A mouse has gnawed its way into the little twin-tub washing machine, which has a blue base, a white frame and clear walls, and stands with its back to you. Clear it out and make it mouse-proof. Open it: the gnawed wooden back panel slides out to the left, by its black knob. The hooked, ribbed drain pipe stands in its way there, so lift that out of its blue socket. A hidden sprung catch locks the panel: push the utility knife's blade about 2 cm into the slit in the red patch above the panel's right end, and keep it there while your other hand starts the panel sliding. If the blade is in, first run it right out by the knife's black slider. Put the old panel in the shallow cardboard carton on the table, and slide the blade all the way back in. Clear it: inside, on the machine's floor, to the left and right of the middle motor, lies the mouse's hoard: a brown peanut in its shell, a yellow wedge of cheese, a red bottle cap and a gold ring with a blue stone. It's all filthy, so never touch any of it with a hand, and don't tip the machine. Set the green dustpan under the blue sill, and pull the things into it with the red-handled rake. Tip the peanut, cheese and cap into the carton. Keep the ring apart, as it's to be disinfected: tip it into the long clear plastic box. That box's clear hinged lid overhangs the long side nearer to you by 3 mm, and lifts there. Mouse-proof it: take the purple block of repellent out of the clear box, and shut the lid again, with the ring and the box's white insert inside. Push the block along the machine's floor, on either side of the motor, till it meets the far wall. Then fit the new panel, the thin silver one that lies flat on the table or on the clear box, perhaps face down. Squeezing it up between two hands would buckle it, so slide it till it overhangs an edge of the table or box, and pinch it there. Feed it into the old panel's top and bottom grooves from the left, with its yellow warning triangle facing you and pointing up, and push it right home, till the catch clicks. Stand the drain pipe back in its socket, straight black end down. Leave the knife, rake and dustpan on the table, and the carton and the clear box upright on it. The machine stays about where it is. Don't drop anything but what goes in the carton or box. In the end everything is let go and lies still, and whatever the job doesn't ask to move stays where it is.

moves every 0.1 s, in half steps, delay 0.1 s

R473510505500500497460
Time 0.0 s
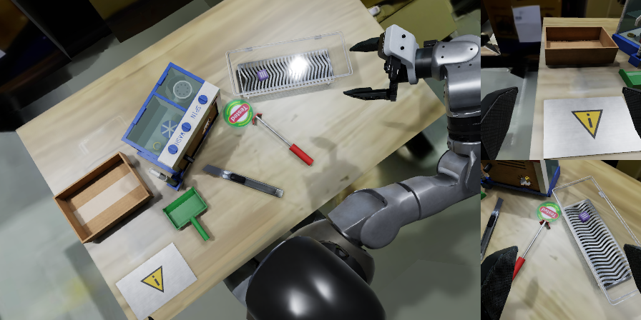C580 R546649318419557516521503598083e589638271 L443672201453527584587497550083e503680172

R445520512498500496460
R426528513495500493472
R444522505496498496491
R444524505496500496500
R435524508497500494500
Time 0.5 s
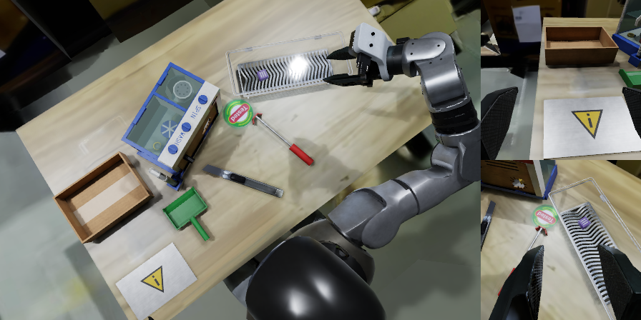C580 R536654322422560517523502597041e586638276 L443672201453527584587497550083e503680172

R421528509495500493500
R446522505496500496500
R446524505496500496500
R437526510496500496500
R421526512496500496500
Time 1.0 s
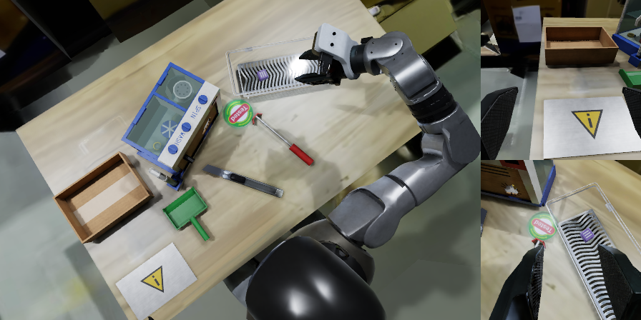C580 R522659324425564516523503597041e582636282 L443672201453527584587497550083e503680172

R447520508
R455530496499504504500
R449538488505504510500
R433544479508500512500
R442546463509500519500
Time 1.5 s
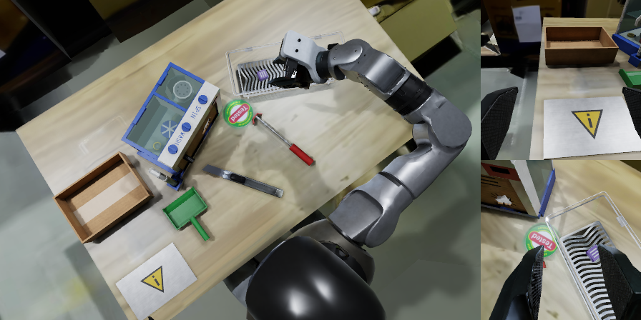C580 R510667325426565518526502597041e577633286 L443672201453527584587497550083e503680172

R458550451511502524500
R468548440515502528500
R477530457513498518500
R482526451509498511500e507510493
R485528443506500508500e505508494
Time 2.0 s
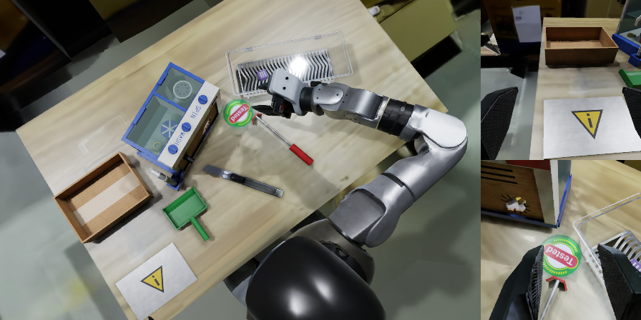C580 R504678316419553525528499596041e580639284 L443672201453527584587497550083e503680172

R483534427505500510500
R484520444505498510500
R489518438502498504500
R491522430499500499500
R491524415497500497500
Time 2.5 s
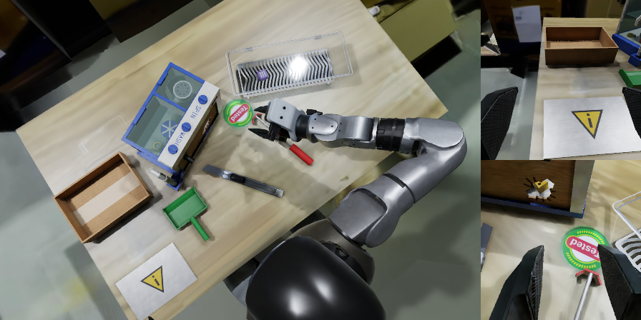C580 R502685304418550528531498595041e581642282 L443672201453527584587497550083e503680172

R493518434
R496520431497498497500
R497522424496500496500
R495524414496500496500
R497518429496498496500
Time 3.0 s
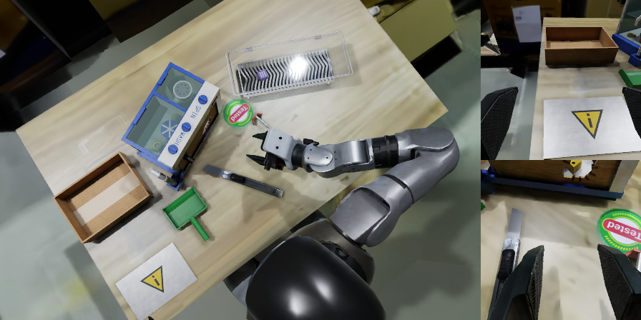C580 R501690290420553529534499594041e582649281 L443672201453527584587497550083e503680172

R499516439
R499514448498498496500
R497512451
R498508455497496497500
R498506460e493514499
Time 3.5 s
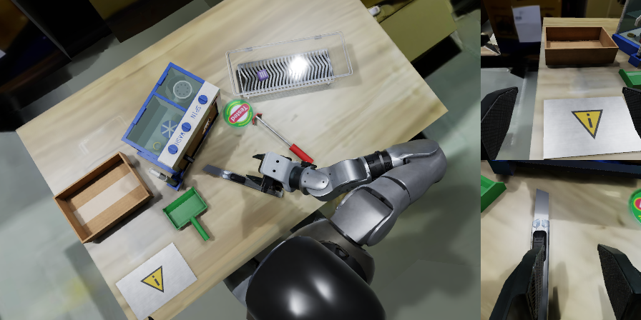C580 R501695280423556530536499593041e581657278 L443672201453527584587497550083e503680172

R496502466497496500500
R496500469
R497498473
R496496475499498501500
R495496473e488506510
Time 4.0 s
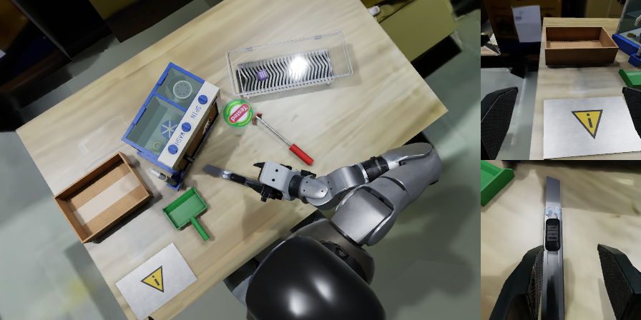C580 R502697276424558530536499593041e580660277 L443672201453527584587497550083e503680172

R496496472
R498496476
R496492483
R495490485
R494490486
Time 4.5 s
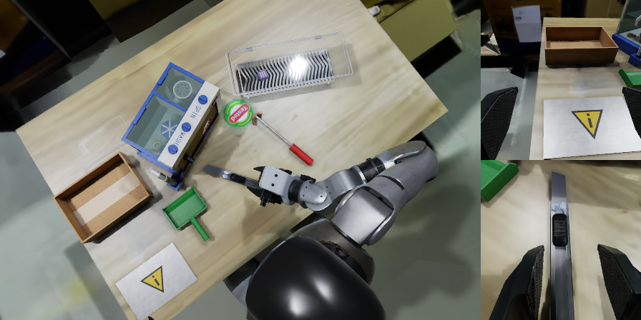C580 R502698274425558530536498593041e579661278 L443672201453527584587497550083e503680172

R494490486
R494490486
R497490486
R497490486
R495490487
R495490487
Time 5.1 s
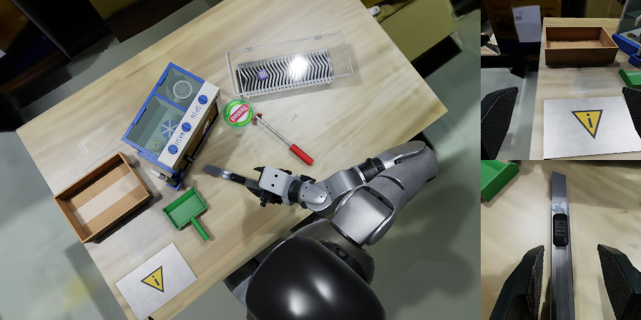C580 R502698274425558530536498593041e578661278 L443672201453527584587497550083e503680172

R495490487
R495490487
R494490489
R494490489
R495490490
R497490489
R497490489
R497490489
R495490490
R495490490
R497490489
R497490489
R497490489
R497490489
R497490489
R495490490
R495490490
R497490489
R497490489
R497490489
R497490489
R497490489
R495490490
R495490490
R497490489
R497490489
R497490489
R497490489
R480500490496496504500
R467508491495496506500
R466520493494496503500
R480530498496498496500
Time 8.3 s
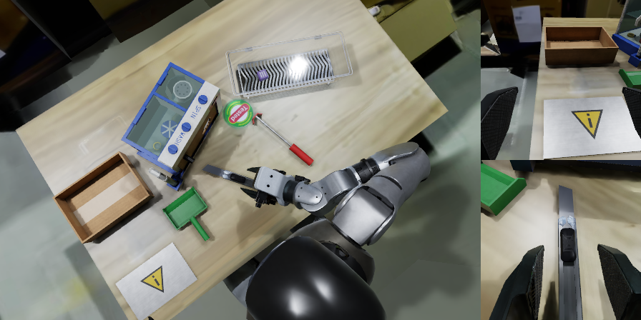C580 R497697274422555529535500594041e576664278 L443672201453527584587497550083e503680172

R484526499
R489524500
R490520499
R491516498
R490512499
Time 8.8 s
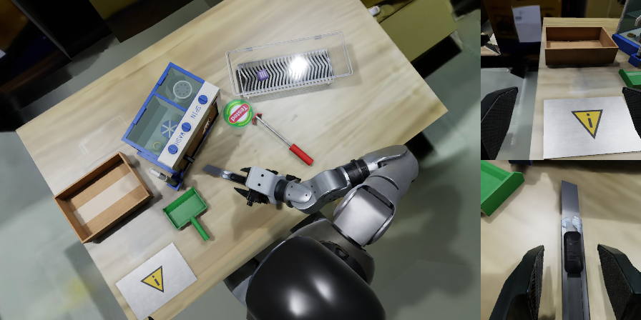C580 R494702274422556528535501594041e573668277 L443672201453527584587497550083e503680172

R492512500
R492512500
R493510499
R494506497
R498504496
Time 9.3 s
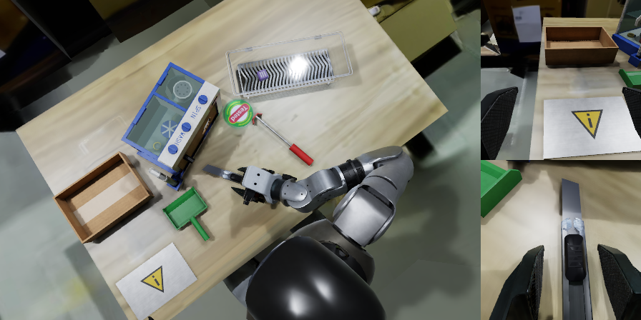C580 R492704275423557528535501594041e571670277 L443672201453527584587497550083e503680172

R498502496
R498502496
R498502496
R498502496
R498502496
R498502496
hold
Re498496509
Re496496510
